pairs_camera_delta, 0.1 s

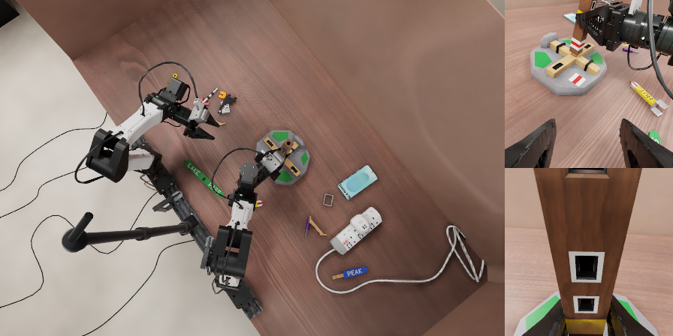R 109 -55 1289, 73 -60 33, 66 74 -10, 24. L -132 -126 1284, 85 42 31, -29 87 -39, 49. Camera 1406, 0 -15 -99

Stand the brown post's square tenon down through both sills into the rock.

R: position x=+0 y=+1 z=+9 rotation rx=-0.4 ry=+0.3 rz=-0.1 grip=-11 | L: rotation rx=-0.1 ry=+0.1 rz=+0.0 grip=+1
